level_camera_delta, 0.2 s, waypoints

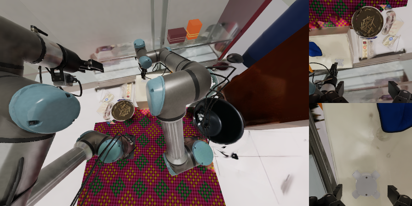R -94 686 569, 3 100 -2, -15 -2 -99, 88. L -299 331 308, 1 88 48, -100 2 0, 87. Camera 747, -1 93 38, 100 1 0

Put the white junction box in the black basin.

R493507499499499499500
